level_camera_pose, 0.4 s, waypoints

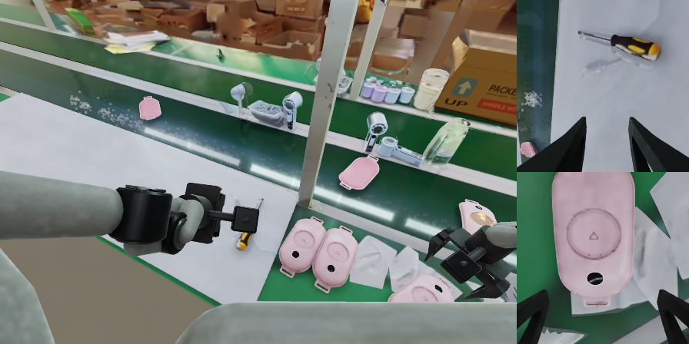R 405 549 225, -24 96 -12, -47 -1 88, 89. L -90 448 315, 20 82 54, -15 57 -81, 34. Base. Camera 630, 0 71 70, 100 0 0
R601637306476596488453499588089 L477612329520582554485557419034 B500500500

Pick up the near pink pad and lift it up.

R601640307476596488451499587090 L477612329520582554485557419035
